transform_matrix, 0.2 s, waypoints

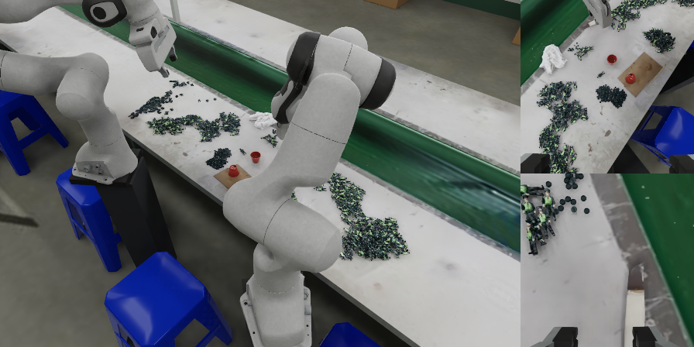R 511 -65 67, 0 1 -100, 93 -38 0, 36. L 212 237 376, 17 -20 -96, -80 -60 -1, 78. Camera -339 -629 941, 51 46 -73, 67 -74 -1
right matrix: 0.377 0.926 0.000 0.511 0.926 -0.377 0.011 -0.065 0.010 -0.004 -1.000 0.067; gripper: 0.036
left matrix: 0.576 -0.800 0.166 0.212 -0.774 -0.599 -0.203 0.237 0.262 -0.012 -0.965 0.376; gripper: 0.078

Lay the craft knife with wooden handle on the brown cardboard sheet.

right matrix: 0.388 0.922 -0.007 0.531 0.922 -0.388 -0.002 -0.077 -0.004 -0.005 -1.000 0.057; gripper: 0.038
left matrix: 0.576 -0.800 0.166 0.212 -0.774 -0.600 -0.203 0.237 0.262 -0.012 -0.965 0.376
